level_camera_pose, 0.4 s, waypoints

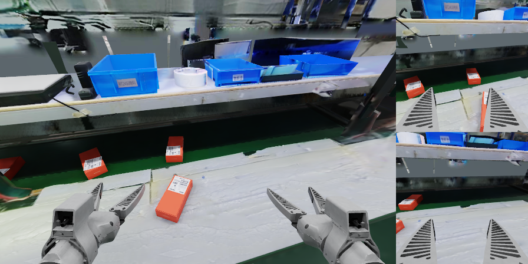R 289 440 297, -1 36 93, 100 -3 2, 119. L -230 422 298, 1 33 94, 100 2 -2, 118. Base. Camera 657, 0 58 81, 100 0 0
R572610324499536593600497502119 L442605325501533594600502498118 B500500500

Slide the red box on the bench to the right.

B517490499
